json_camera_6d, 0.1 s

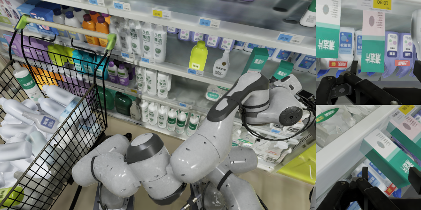R 648 -44 926, -20 -50 84, -69 -54 -48, 66. L 463 -124 899, 18 -47 87, -98 -13 14, 89. Camera 1141, 0 -60 -80
{"right": {"position": [0.648, -0.044, 0.926], "rotation": [-0.695, 0.679, 0.235, -0.690, -0.538, -0.484], "gripper": 0.066}, "left": {"position": [0.463, -0.124, 0.899], "rotation": [-0.048, 0.875, 0.481, -0.982, -0.129, 0.137], "gripper": 0.089}}

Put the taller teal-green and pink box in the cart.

{"right": {"position": [0.649, -0.043, 0.926], "rotation": [-0.697, 0.675, 0.242, -0.690, -0.541, -0.480], "gripper": 0.066}, "left": {"position": [0.475, -0.146, 0.936], "rotation": [-0.071, 0.865, 0.496, -0.983, -0.145, 0.113], "gripper": 0.089}}
